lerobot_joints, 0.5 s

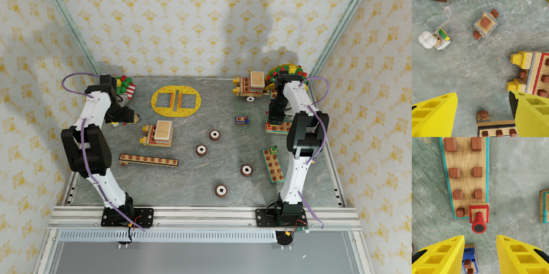R joints -2 123 108 -75 0 97, 415 -311 93, -1 0 -100, -99 14 1, 35. L joints 11 106 89 -63 0 6, 384 357 123, 18 2 -98, 3 -100 -2, 57. Camera -165 3 954, 49 -1 -87, 0 -100 1
{"right_j1.pos": -1.6, "right_j2.pos": 122.9, "right_j3.pos": 107.8, "right_j4.pos": -75.1, "right_j5.pos": 0.2, "right_j6.pos": 96.8, "right_grip.pos": 37, "left_j1.pos": 11.3, "left_j2.pos": 106.5, "left_j3.pos": 89.2, "left_j4.pos": -62.7, "left_j5.pos": 0.4, "left_j6.pos": 6.4, "left_grip.pos": 62}

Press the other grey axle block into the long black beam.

{"right_j1.pos": -1.6, "right_j2.pos": 122.9, "right_j3.pos": 107.8, "right_j4.pos": -75.1, "right_j5.pos": 0.2, "right_j6.pos": 96.8, "right_grip.pos": 37, "left_j1.pos": 14.1, "left_j2.pos": 118.5, "left_j3.pos": 101.0, "left_j4.pos": -62.8, "left_j5.pos": 8.3, "left_j6.pos": 36.3, "left_grip.pos": 62}
